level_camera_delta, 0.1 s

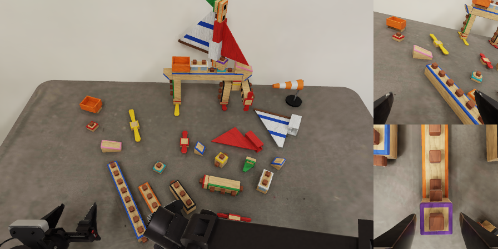R -10 669 171, -14 96 24, 85 -1 52, 46. L -259 598 234, 15 26 95, 96 -25 -8, 89. Camera 716, 1 76 65, 100 -1 0

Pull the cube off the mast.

R498504502499500500456
